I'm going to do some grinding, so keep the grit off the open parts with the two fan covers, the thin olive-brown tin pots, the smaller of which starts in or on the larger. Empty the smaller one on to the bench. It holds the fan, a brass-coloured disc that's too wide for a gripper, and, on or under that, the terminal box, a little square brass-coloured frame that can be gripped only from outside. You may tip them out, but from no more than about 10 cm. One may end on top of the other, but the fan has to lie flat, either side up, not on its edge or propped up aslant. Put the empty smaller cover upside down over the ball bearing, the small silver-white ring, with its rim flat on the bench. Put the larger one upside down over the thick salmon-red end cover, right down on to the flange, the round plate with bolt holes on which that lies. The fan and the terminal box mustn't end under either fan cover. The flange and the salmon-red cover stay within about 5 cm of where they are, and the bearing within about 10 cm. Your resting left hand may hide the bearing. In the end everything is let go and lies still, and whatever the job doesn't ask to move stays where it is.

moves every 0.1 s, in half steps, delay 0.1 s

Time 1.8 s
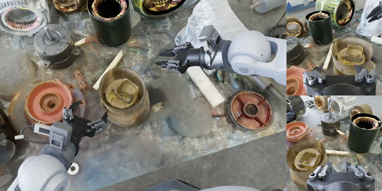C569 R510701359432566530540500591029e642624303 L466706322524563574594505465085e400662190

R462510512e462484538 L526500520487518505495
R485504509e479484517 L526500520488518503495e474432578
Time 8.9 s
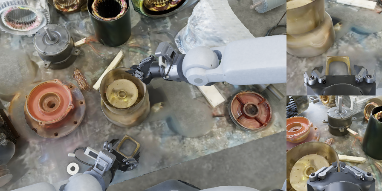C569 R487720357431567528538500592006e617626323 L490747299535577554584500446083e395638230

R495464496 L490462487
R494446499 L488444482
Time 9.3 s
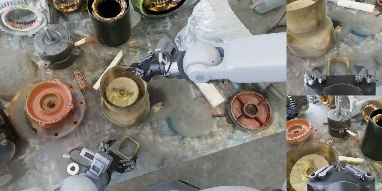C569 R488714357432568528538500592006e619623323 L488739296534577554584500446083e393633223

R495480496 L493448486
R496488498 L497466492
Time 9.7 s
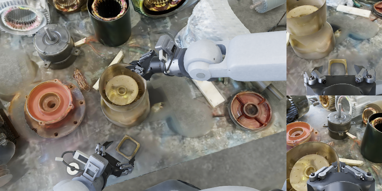C569 R488712357432568528538500592006e620622322 L487730294534577554584500446083e392630213

R495492498
R495492498
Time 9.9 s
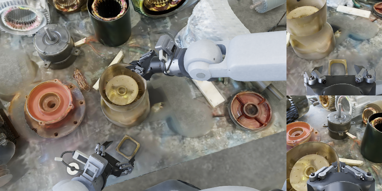C569 R487712357432567528538500592006e620622322 L487730293534577554584500446083e392630213

R495492498
R495492498
R496494498
R498496499
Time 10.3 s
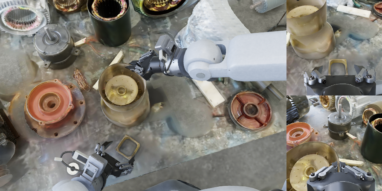C569 R487711357432567528538500592006e620622322 L486730293534577554584500446083e392630212

R498496499
hold
hold
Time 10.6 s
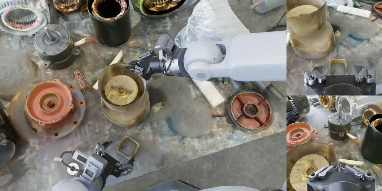C569 R487711357431567528538500592006e620622322 L486730293534577554584500446083e392630212

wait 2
R512492499506496501494
R525488498513490499494
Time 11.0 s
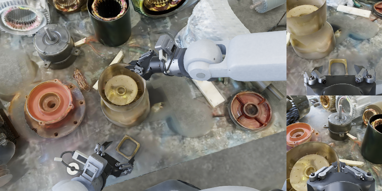C569 R487710357431567528537499593006e620622321 L486730293534577554584500446083e392630212

R551480494524484500494
R566474489532478501494
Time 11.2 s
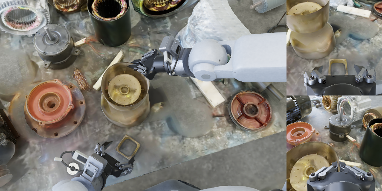C569 R490708357430565530533493594006e624622319 L486730293534577554584500446083e392630212

R575472489535478500494
R573472488535478500494
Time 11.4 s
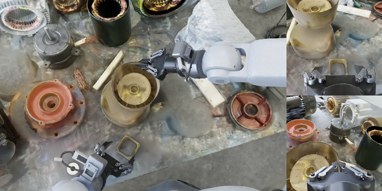C569 R497705356427560532525480595006e632621313 L486730293534577554584500446083e392630212

R571470487534478502494
R571470487534478502494
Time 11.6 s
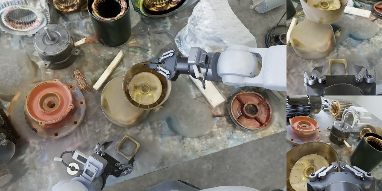C569 R504701355424556533517468593006e640622305 L486730293534577554584500446083e392630212

R568474488537478501494
R568476490537478501494
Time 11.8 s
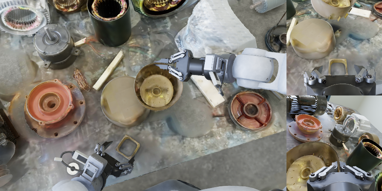C569 R511698354421551533509456589006e647624296 L486730293534577554584500446083e392630212

R561484485539478500494
R554490486542480499494
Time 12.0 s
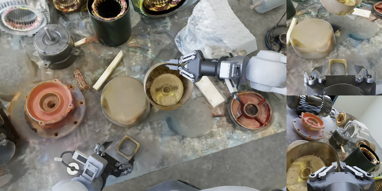C569 R518696353418546533501443582006e652626287 L486730293534577554584500446083e392630212

R539504480542480499494
R531512479542482499494
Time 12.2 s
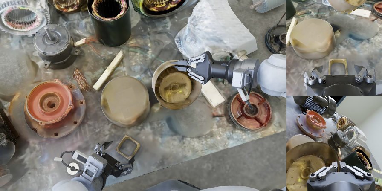C569 R522694351415541533495430571006e656629280 L486730293534577554584500446083e392630212

R521526477540484498494
R512534477540486498494
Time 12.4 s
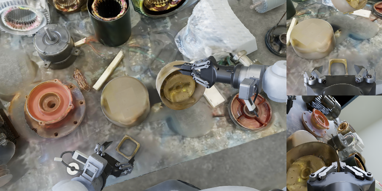C569 R525695349413536533490420559006e657630277 L486730293534577554584500446083e392630212

R502542475540486498494
R497546472540486498494
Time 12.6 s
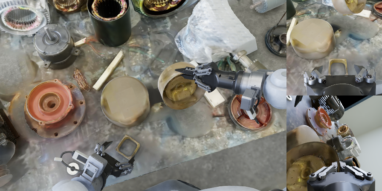C569 R525698346411531534486411545006e657630277 L486730293534577554584500446083e392630212

R496552470545486498494
R497556468547484497494
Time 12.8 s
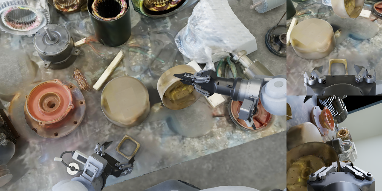C569 R525702344409525534484405529006e655629281 L486730293534577554584500446083e392630212

R499556462550484496494
R502550461550484496494
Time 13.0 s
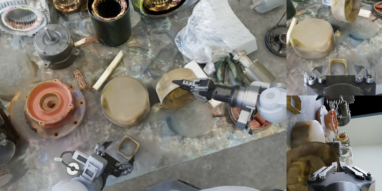C569 R524706340408520533482402510006e653628287 L486730293534577554584500446083e392630212

R509538460543486497495
R515528461539488500495
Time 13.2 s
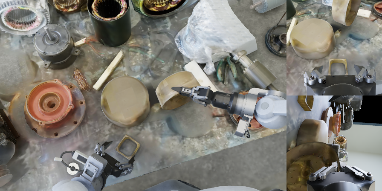C569 R524710336406516531481402491006e650629293 L486730293534577554584500446083e392630212

R517520462539490500495
R516520459538490499495
